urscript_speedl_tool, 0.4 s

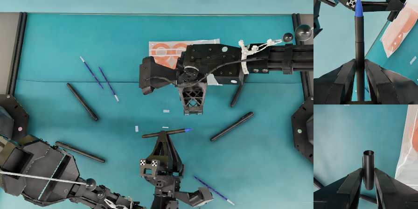R 90 723 258, 8 100 2, -2 -1 100, 11. L 22 697 137, 10 -8 99, 47 88 3, 8. Camera 801, 0 95 30, 100 0 0

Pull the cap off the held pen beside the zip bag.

speedl(in_tool([0.017, 0.005, 0.098, 0.01, 0.11, 0.00]), a=5) # right
rq_move(255) # right
speedl(in_tool([0.000, 0.000, 0.000, 0.00, 0.00, 0.00]), a=5) # left
rq_move(255) # left
